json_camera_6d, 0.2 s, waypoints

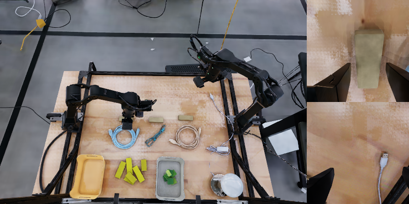R 299 -100 1041, 0 40 92, 91 -39 17, 80. L -156 94 1076, -23 40 88, -1 91 -42, 38. Camera 1043, 1 -41 -91
{"right": {"position": [0.299, -0.100, 1.041], "rotation": [-0.425, -0.829, 0.363, 0.905, -0.388, 0.174], "gripper": 0.080}, "left": {"position": [-0.156, 0.094, 1.076], "rotation": [0.972, 0.103, 0.210, -0.007, 0.908, -0.418], "gripper": 0.038}}

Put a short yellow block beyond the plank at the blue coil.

{"right": {"position": [0.300, -0.100, 1.041], "rotation": [-0.423, -0.830, 0.365, 0.906, -0.386, 0.172], "gripper": 0.080}, "left": {"position": [-0.156, 0.082, 1.048], "rotation": [0.972, 0.104, 0.210, -0.007, 0.909, -0.417], "gripper": 0.038}}
